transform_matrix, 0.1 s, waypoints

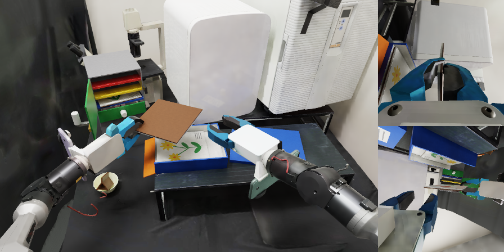R 336 -109 311, 86 45 -24, -50 86 -14, 44. L 425 103 271, 78 -62 7, -1 9 100, 5. Camera -219 32 744, 79 -9 -61, -12 -99 -1
right matrix: -0.144 -0.496 0.856 0.336 -0.245 0.856 0.455 -0.109 -0.959 -0.144 -0.245 0.311; gripper: 0.044
left matrix: 0.627 -0.013 0.779 0.425 0.776 0.095 -0.623 0.103 -0.065 0.995 0.070 0.271; gripper: 0.005

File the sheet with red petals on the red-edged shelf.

right matrix: 0.220 -0.401 0.889 0.329 -0.593 0.669 0.448 -0.095 -0.774 -0.626 -0.090 0.311
left matrix: 0.692 0.044 0.720 0.428 0.722 -0.036 -0.691 0.100 -0.005 0.998 -0.057 0.289; gripper: 0.000
